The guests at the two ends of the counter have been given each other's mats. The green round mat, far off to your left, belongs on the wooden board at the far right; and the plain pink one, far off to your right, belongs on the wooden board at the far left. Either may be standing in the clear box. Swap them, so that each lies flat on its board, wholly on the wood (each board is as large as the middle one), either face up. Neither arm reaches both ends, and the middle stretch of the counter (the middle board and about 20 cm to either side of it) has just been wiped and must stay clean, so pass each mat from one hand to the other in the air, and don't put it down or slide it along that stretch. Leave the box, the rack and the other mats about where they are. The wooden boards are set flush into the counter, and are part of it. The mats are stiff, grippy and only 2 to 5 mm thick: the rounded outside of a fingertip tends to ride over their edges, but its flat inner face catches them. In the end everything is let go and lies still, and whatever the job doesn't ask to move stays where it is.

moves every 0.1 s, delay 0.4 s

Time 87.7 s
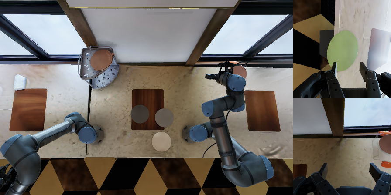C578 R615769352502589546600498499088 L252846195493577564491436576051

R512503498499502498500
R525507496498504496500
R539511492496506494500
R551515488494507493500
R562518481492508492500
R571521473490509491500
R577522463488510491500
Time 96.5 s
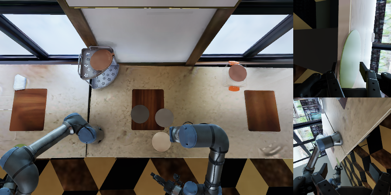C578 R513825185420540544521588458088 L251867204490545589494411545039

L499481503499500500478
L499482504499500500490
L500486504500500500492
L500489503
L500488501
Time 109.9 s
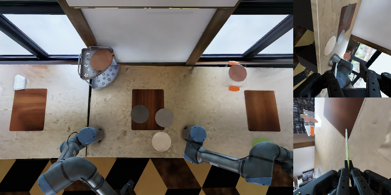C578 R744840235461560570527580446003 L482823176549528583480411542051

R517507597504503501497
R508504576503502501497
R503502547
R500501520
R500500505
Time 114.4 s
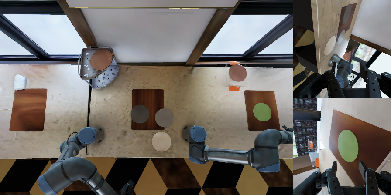C578 R773841271466558574525581447051 L482823176549528583480411542051

R462488622494457483500
R453486626495454482500
R444485625496453483500
R437483620497453483500
R433481611498455484500
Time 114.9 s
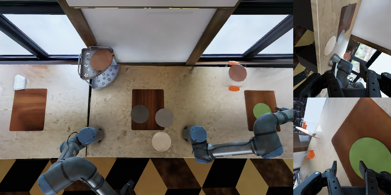C578 R758838322446574540568566469051 L482823176549528583480411542051

R432480599499458485500
R436481585500463487500
R442483570500468489500
R455486551500476491500
R471490531500485494500
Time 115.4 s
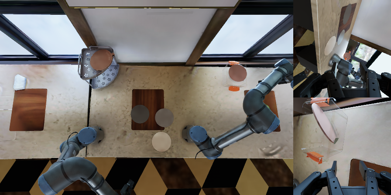C578 R730832369451587502586547520051 L482823176549528583480411542051

R488494513501494498500
R498498503
hold
hold
hold
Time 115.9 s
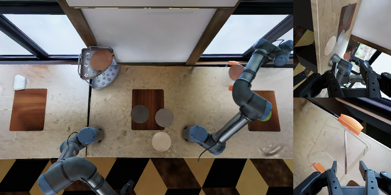C578 R711827390464593487579537549051 L482823176549528583480411542051

hold
R498505499500500500490
R495511498500500500490
R493515497500500500490
R495508499
R495507499500500499490
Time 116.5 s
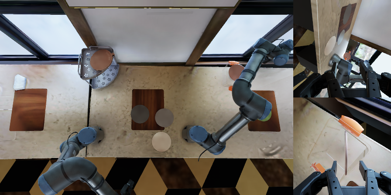C578 R711828389464592488579537550046 L482823176549528583480411542051

R494509499500500499490
R493513497500500500490
R495508498
R495507499500500500490
R495509499500500499490
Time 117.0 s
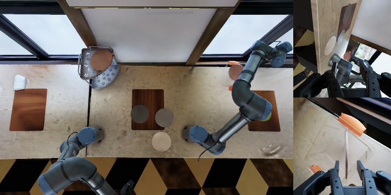C578 R709833388464593488579537549032 L482823176549528583480411542051

R493513498500500499490
R495508498
R497502499500500500480
R499498501500500500480
R499498501500500500480
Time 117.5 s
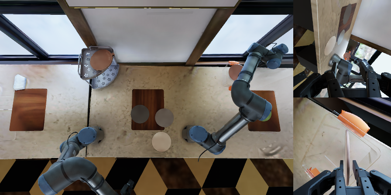C578 R706839387464593488579537549021 L482823176549528583480411542051

R500499501500500500494
R499500500500500500494
R500500500500500500494
hold
hold
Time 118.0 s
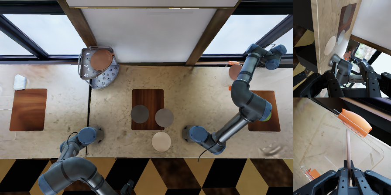C578 R706839387464593487579537549006 L482823176549528583480411542051

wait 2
R500499500
R500498500
R498493499
R497487498
R495471494
R494459492
R493449489
R492447488
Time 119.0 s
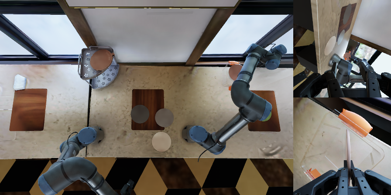C578 R705836386464593487579537549006 L482823176549528583480411542051

R493445486
R494445486
R495446485
R495446485
R497465490
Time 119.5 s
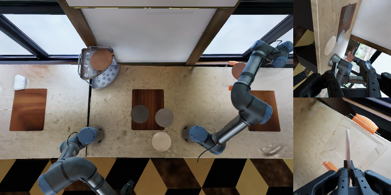C578 R702816382464593487579537549006 L482823176549528583480411542051

R499485496
hold
hold
R504500494
R513501481500503500495
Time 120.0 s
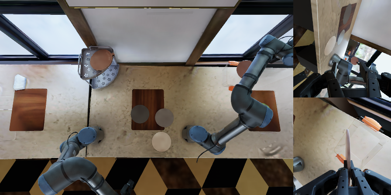C578 R700797377464593487579537549006 L482823176549528583480411542051

R525501460501506501495
R537502438501510502495
R543502417501512502495
R545504398500515502495
R541505381501516502495
R533506367501518503495
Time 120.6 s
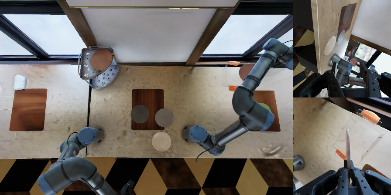C578 R709797364463592491581537544006 L482823176549528583480411542051

R520508357502520503495
R505509350502521502495
R488511350503522502495
R472512354503522502495
R456513363503522502495
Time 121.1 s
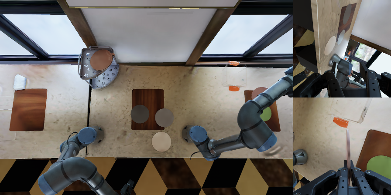C578 R728800310458591502589541522006 L482823176549528583480411542051

R443514374503522502495
R433515388504521501495
R428515404504520501495
R426515422504518500495
R429514438503516500495
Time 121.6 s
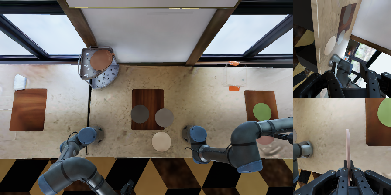C578 R716806243459589521590543491006 L482823176549528583480411542051

R436513453503514500495
R446510466502512500495
R459508477502509500495
R475505487501505500495
R490503495
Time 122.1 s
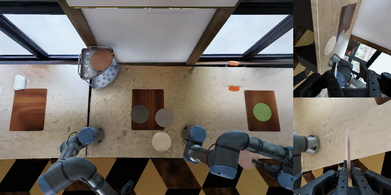C578 R684812207467587537584545469006 L482823176549528583480411542051

R498501499
hold
hold
hold
R495502496499500501495
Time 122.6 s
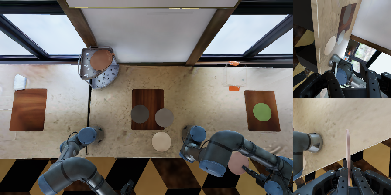C578 R674815200470586541581546463006 L482823176549528583480411542051

R482507484497501502495
R461515466495502505495
R438521450493503507495
R415526441492503510495
R393528439492504513495
R374526443492504516495
R358523453493504518495
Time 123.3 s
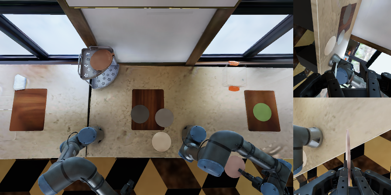C578 R658820186465587535577548458006 L482823176549528583480411542051

R347519468496504520495
R400511485498503513495
R398508496500503513495
R384506508501502515495
R399504509502502513495
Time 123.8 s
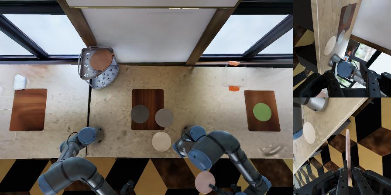C578 R604830163447580528561559448006 L482823176549528583480411542051

R407501520503502513495
R399499531505503514495
R371496549508504518495
R392493553509503516495
R412493554510503513495
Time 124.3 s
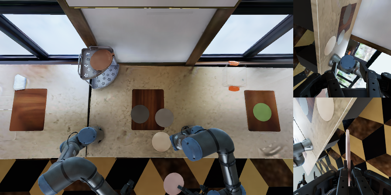C578 R553833165431565532544573447006 L482823176549528583480411542051

R432494549509502510495
R452495539507502507495
R472497524504501504495
R489499510
R498500502
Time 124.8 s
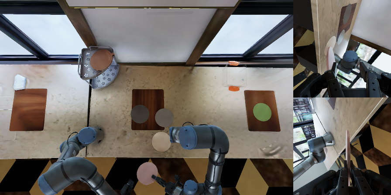C578 R510830185421544542524586455006 L482823176549528583480411542051

hold
hold
hold
L503503504500500500491
L505507508500500500491
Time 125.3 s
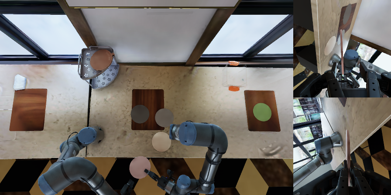C578 R503829191420540544521588458006 L482823176549528583480411542051

L507509512500500500491
L505505508
L505505508499500500490
L505506509499500500490
L507508512500500500490
L505505508
L505505507500500500491
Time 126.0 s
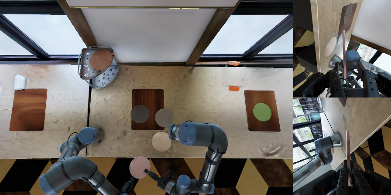C578 R503829191420540544521588458006 L484826180549528583480411542042

L505507508500500500491
L507509512500500500491
L504505508
L502502504500500500478
L500499500499500499478
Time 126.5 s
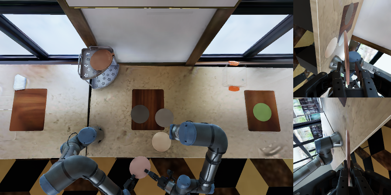C578 R503829191420540544521588458006 L487830185548528583480411542024

L500499500499500499478
L500499500499500499493
L500500500500500500495
L500500500500500500495
L500500500500500500495
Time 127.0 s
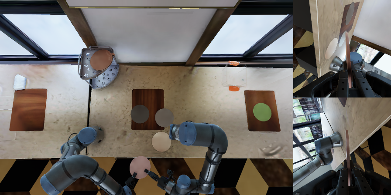C578 R504829191420540544521588458007 L487831186549528583479412542007

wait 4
R500500500500500501540 L500499500
R500500500500500501540
R501498500500500500540 L500498500
R503498499500500499533 L500498499
R506495497500500500540 L499495497
R508493495500500500540 L498494495
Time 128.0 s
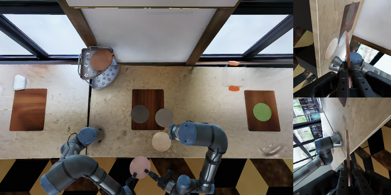C578 R503829191419539544520588458017 L487831186549528583479412542007

R509492495500500500538 L497493495
R508493496500500500526 L497493495
R507494496500500500514 L497493496
R506495497 L497495496
R513488493 L493489488
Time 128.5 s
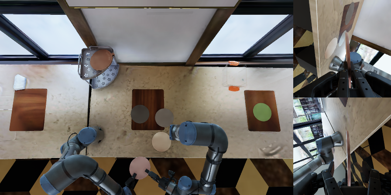C578 R506827189420540544521588458074 L487830185549528583480412542006

R521481489 L488483480
R517484490 L490486483
R507494496 L495495494
hold
hold
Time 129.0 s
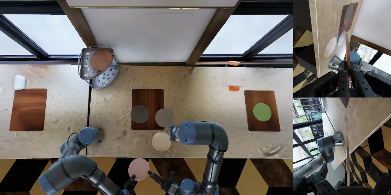C578 R511822187420540544521588458088 L484825181549528583479412542006

L496501497
L485503489499501501495
L468506477497501503495
L448508467496502505495
L429510460495503506495
L410512458495504507495
L393512459495504508495
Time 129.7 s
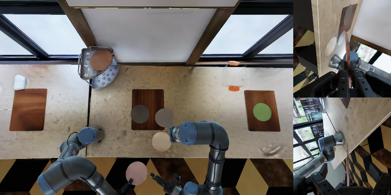C578 R513820186420540544521588458088 L476825174549531582482412544006

L376512465495504509495
L363510474496504510495
L352509487497504510495
L345506502499504511495
L342504519500504511495
